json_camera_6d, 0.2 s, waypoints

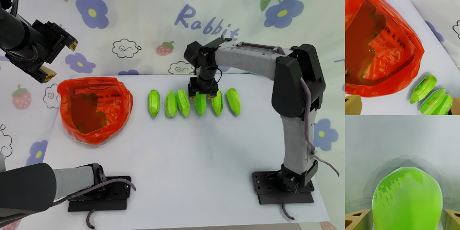R 117 -78 731, -3 47 88, 100 -3 4, 54. L -280 -138 430, -3 0 100, 61 -80 2, 69. Camera 640, 3 -45 -89
{"right": {"position": [0.117, -0.078, 0.731], "rotation": [-0.043, -0.884, 0.466, 0.999, -0.026, 0.042], "gripper": 0.054}, "left": {"position": [-0.280, -0.138, 0.430], "rotation": [-0.795, -0.606, -0.027, 0.605, -0.796, 0.021], "gripper": 0.069}}

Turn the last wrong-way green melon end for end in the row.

{"right": {"position": [0.117, -0.090, 0.711], "rotation": [-0.041, -0.899, 0.437, 0.998, -0.015, 0.061], "gripper": 0.053}, "left": {"position": [-0.280, -0.138, 0.430], "rotation": [-0.796, -0.605, -0.028, 0.604, -0.797, 0.021], "gripper": 0.070}}
